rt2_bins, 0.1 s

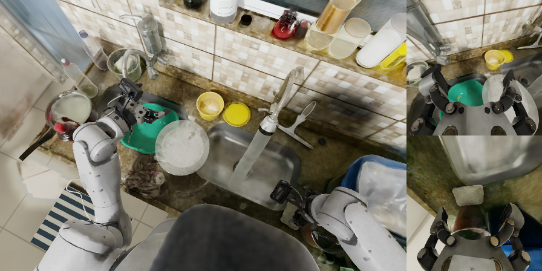R 336 -247 85, 8 3 -100, 97 -22 7, 121. L 458 340 213, 93 -27 -26, -28 -96 -3, 121. Camera 175 41 872, 32 14 -94, 41 -91 0

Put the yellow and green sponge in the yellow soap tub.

0 126 128 126 129 131 131 0 128 128 128 128 128 128 0
